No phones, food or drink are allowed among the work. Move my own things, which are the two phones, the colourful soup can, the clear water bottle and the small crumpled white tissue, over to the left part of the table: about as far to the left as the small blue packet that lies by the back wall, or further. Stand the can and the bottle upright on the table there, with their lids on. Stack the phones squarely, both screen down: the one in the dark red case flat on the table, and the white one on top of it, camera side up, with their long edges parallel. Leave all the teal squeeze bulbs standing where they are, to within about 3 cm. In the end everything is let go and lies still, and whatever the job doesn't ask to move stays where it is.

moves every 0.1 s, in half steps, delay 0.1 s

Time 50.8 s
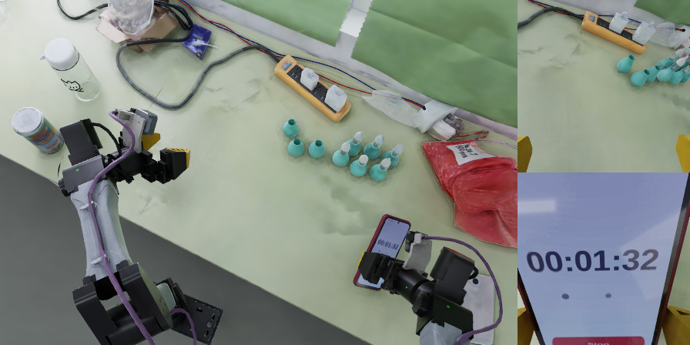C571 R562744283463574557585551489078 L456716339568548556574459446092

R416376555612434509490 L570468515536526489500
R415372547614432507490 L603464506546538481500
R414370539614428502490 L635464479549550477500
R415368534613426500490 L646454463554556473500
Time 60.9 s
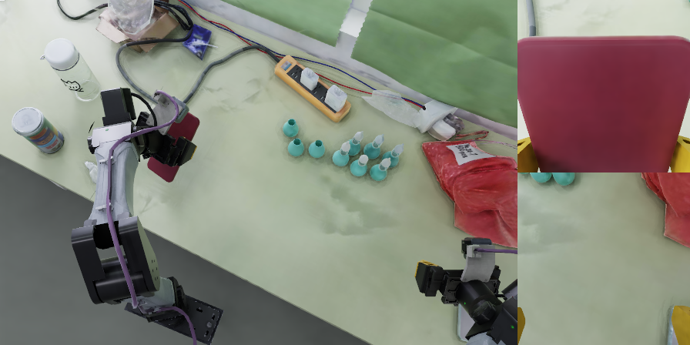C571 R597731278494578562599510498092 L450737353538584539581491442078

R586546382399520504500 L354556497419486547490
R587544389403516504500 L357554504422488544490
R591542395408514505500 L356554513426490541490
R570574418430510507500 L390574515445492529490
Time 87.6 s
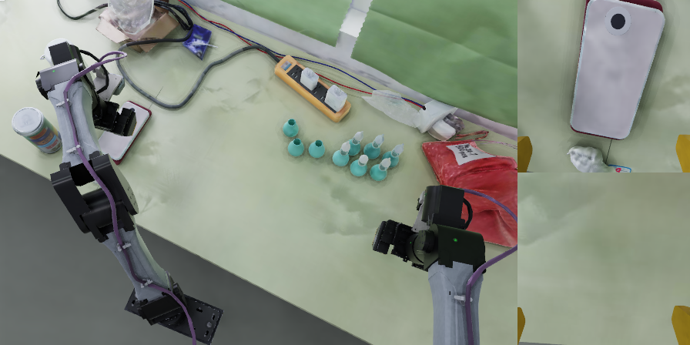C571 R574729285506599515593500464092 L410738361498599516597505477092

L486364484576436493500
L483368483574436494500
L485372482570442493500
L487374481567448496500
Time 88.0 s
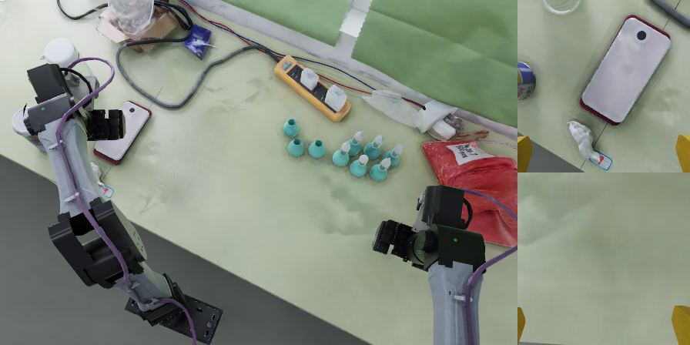C571 R574729285506599515593500464092 L408725353490591539599507510092

L493394488552464497500
L498416490540476500500
L500434500530486500500
L500448504523492500500
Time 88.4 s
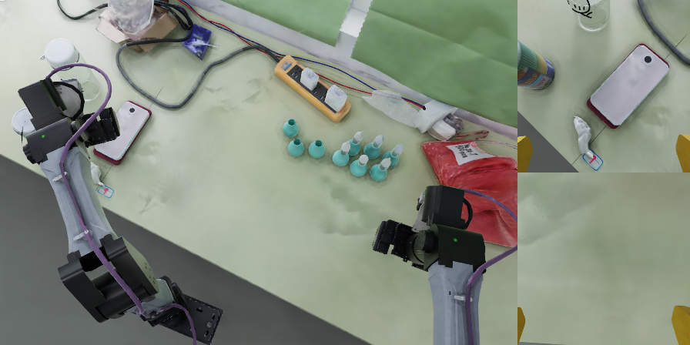C571 R574729285506599515593500464092 L407717349482584552596503528092

L498448507522494500500
L498446507522496502500
L498446507522496502500
L498446507522496502500
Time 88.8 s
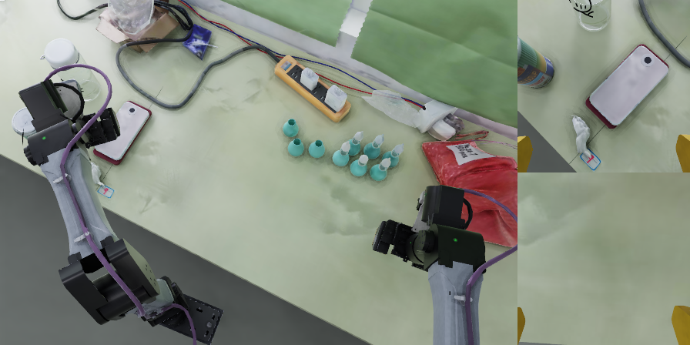C571 R574729285506599515593500464092 L407717349482584552596502529092

L500448504520496503500
L500448504520496503500
L500448504520496503500
L500448504520496503500
L500448504520498503500
L500448504520498503500
L500452506518498502500
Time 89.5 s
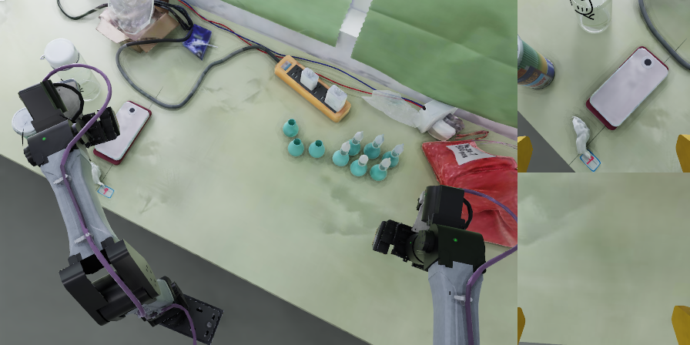C571 R574729285506599515593500464092 L407716349481583553595502530092

L502460506517498500500
L502462506515498501500
L502462506515500501500
L502462506515500501500
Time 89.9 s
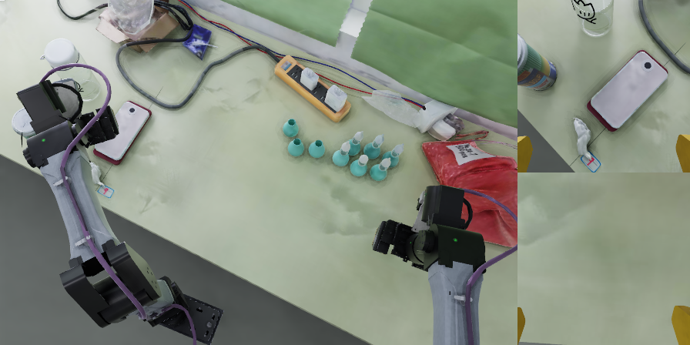C571 R574729285506599515593500464092 L406715349481582554595502531092

L502462506515500501500
L502462506515500501500
L502462506515500501500
L502462506515500501500
L502466506513500501500
L501476504509500501500
L501488504
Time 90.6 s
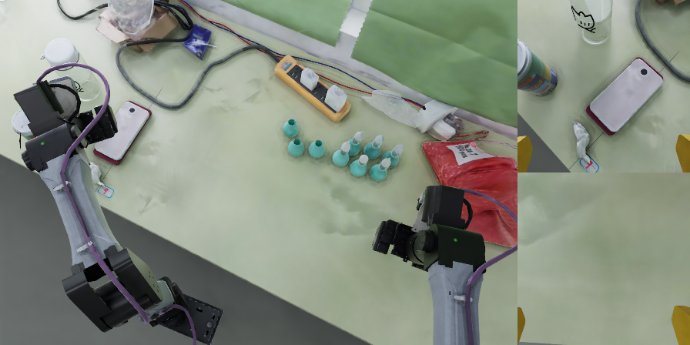C571 R574729285506599515593500464092 L407711349481579558595501531092

L499494503
L499496503
L499496503
L499496503
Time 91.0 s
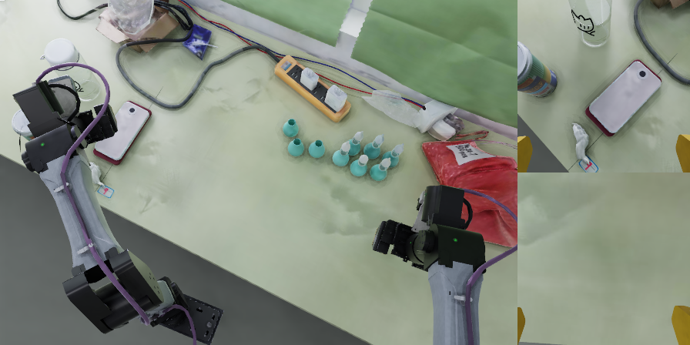C571 R574729285506599515593500464092 L407711349481579558595500531092

L499496503
L499494503
L499496503
L499496503
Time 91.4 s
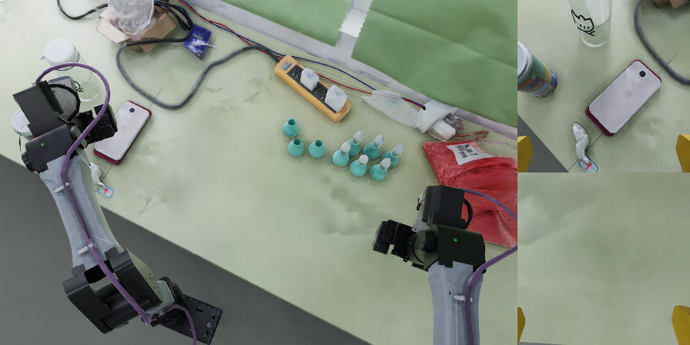C571 R574729285506599515593500464092 L407711349481579558595500531092

L499496503
L499496503
L499496503
L499496503
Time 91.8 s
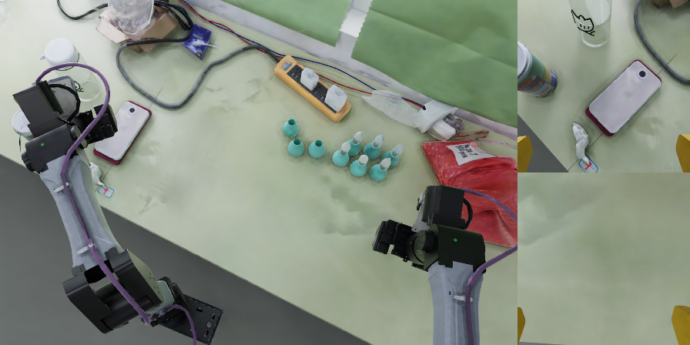C571 R574729285506599515593500464092 L407711349481579558595500531092

done
